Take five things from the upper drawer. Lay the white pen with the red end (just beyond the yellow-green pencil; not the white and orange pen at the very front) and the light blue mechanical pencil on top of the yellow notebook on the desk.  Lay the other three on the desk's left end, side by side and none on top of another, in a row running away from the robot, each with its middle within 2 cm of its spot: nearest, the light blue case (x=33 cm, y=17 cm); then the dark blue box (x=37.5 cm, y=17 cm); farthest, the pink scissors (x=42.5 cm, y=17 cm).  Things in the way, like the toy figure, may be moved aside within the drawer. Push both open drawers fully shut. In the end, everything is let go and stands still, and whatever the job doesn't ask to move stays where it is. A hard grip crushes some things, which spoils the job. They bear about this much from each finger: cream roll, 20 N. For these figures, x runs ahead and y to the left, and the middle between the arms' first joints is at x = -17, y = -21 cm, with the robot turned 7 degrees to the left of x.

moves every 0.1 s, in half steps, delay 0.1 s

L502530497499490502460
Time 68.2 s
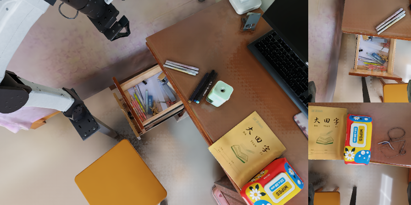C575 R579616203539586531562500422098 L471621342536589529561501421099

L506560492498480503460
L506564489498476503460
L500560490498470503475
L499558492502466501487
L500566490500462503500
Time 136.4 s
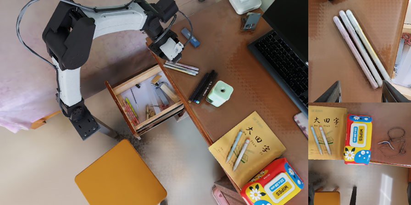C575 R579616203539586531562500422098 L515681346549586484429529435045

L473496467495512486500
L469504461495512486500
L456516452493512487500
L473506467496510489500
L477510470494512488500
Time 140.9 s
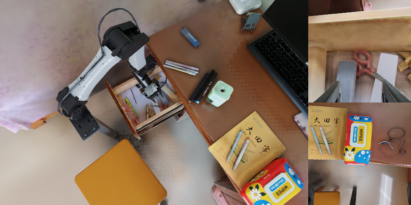C575 R579616203539586531562500422098 L504749322557559443421520441045

L507516488
L504512488
L504506495
hold
hold
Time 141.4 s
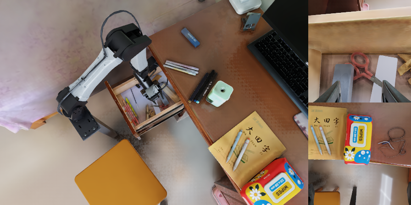C575 R579616203539586531562500422098 L505751320556559442420518442045

hold
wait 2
L509504504
L516506509
L521506511
L516504509
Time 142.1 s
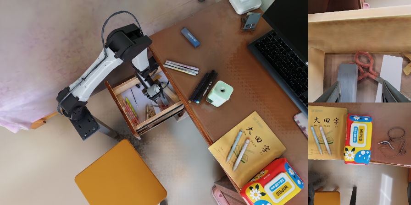C575 R579616203539586531562500422098 L507751321555559441420518443045

L514502508
L512504507
L511504506
L509504504
L506502505
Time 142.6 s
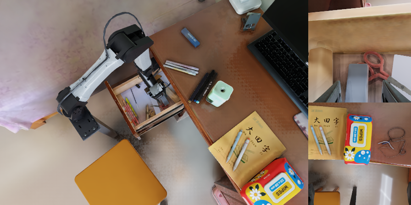C575 R579616203539586531562500422098 L510752323556559442420518443045

L506502505
L506502505
L503502502
hold
hold
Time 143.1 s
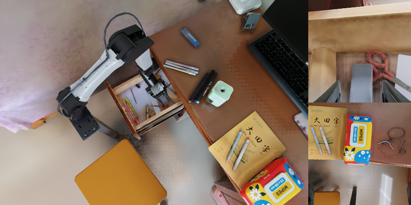C575 R579616203539586531562500422098 L511752323556559442420518442045

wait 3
L505508504
L505516506
L504520505
L502520501
L500518500
L500516503
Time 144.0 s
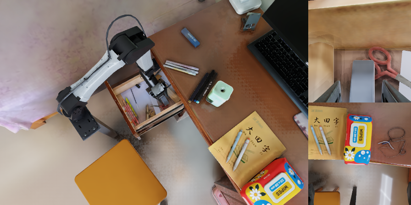C575 R579616203539586531562500422098 L512755324555559441420518442045

L499512502
L497508498
L498504499501500498472
L498502499501500498472
L498502499501500498487
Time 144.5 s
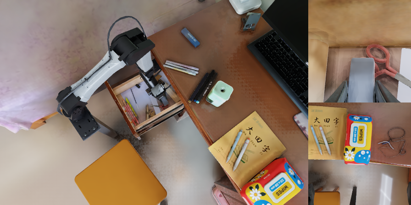C575 R579616203539586531562500422098 L511757323555559441420517442028

L498502499501500498491
L497502500501500498491
L497502500501500498491
L500478503
L504456505501500498490
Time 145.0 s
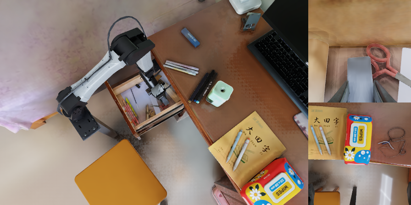C575 R579616203539586531562500422098 L512757323555559441420517442026

L502446504
L509436512506500495490
L501440508508500493490
L487450500506500492490
L472460497506500492490
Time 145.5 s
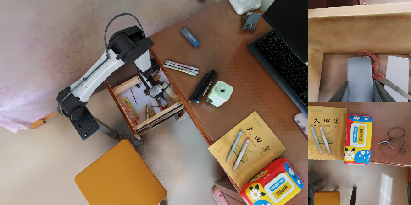C575 R579616203539586531562500422098 L508753320554559440420515442026

L464462498509500489490
L460454510512500484490
L457446517515498481490
L457434523516500479490
L456424522516500479490
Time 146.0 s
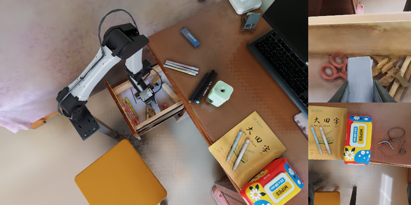C575 R579616203539586531562500422098 L496749315555559441420515442026

L466396532516498482490
L472374539511496486490
L491358554511496489490
L504356564511494489490
L514366561512494491490
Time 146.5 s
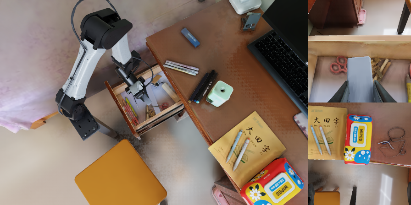C575 R579616203539586531562500422098 L488729318558558443423518439026

L516378558509494494490
L515420547509496494490
L514454541512498491490
L507476528510498493490
L503480522508498493490
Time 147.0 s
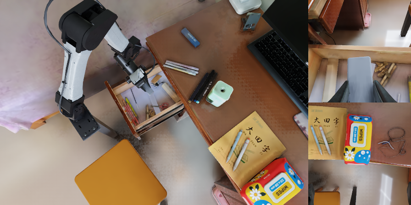C575 R579616203539586531562500422098 L490714324559558445424518438026

L503480522508498493490
L503480522508498493490
L505480519506498495490
L506484515506500495490
L504490508
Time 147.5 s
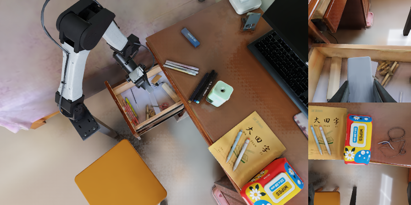C575 R579616203539586531562500422098 L491712326561558446425521438026

L500496503
hold
hold
L507464513500498500490
L515428527500496500490
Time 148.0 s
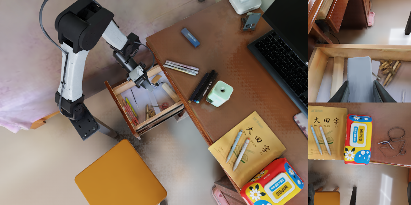C575 R579616203539586531562500422098 L491711326561558446425521438026

L529398547504494498490
L538386559505492496490
L547396564501490498490
L553406566499488502490
L558432562496488502490
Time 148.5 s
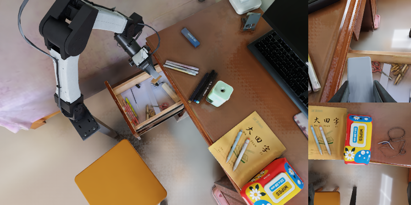C575 R579616203539586531562500422098 L497689336563559449427524436026

L560450556495490504490
L561466549492492504490
L543496526490494507490
L547512521486496509490
L555514524483496509490
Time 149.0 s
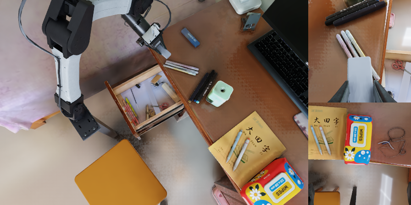C575 R579616203539586531562500422098 L507675350567559456431528433026

L568510539487496507490
L550516523487496507490
L553522523487496507490
L559526528486496509490
L574526539487496507490
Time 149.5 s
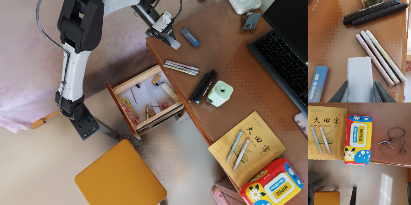C575 R579616203539586531562500422098 L517672359568559457433526430026

L554532521487496507490
L554544521488496509490
L558552527487496510490
L557556524488498509490
L543576510488500509490
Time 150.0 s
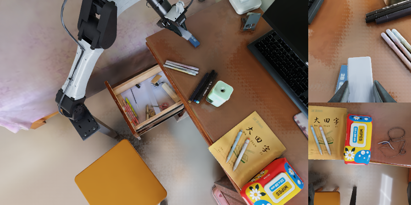C575 R579616203539586531562500422098 L528672369569559458435525428026

L532584501488500509490
L524578495488500509490
L517576488490500507490
L515572484491502508490
L512570481490502507490
